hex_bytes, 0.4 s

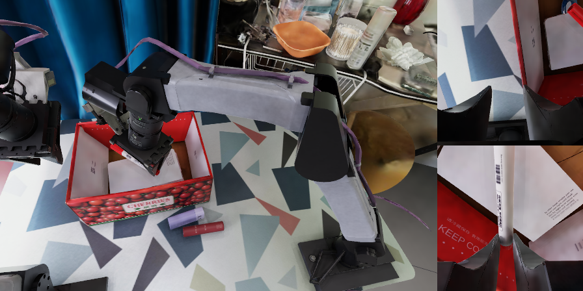R -105 460 295, -25 96 12, 50 2 87, 14. L -289 393 264, -5 90 43, 99 0 12, 36. Camera 569, 8 78 63, 100 -10 0

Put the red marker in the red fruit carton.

7B47FB93A7F97FD819FFF800800800800800800974
